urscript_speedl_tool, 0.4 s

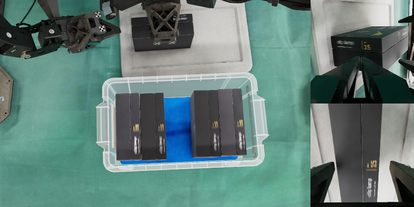R 10 682 316, -1 100 1, -6 -1 100, 64. L -99 704 306, 81 47 34, 51 -86 -3, 0. Camera 790, -1 98 18, 100 1 0

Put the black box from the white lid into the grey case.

speedl(in_tool([0.000, 0.002, -0.002, 0.00, 0.00, 0.00]), a=5) # right
rq_move(0) # right
speedl(in_tool([0.000, 0.000, 0.000, 0.00, 0.00, 0.00]), a=5) # left
rq_move(255) # left
